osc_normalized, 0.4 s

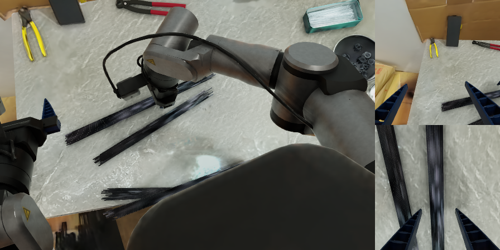R 430 -40 21, 0 21 -98, 100 3 0, 59. L 439 235 232, 81 -8 -58, -12 -99 -3, 101. Camera 144 -4 877, 20 -9 -97, -40 -92 0

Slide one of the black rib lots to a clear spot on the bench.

[0.005, -0.001, -0.041, 0.000, 0.000, 0.000, -0.15, 0.000, 0.000, 0.000, 0.000, 0.000, 0.000, -1.00]
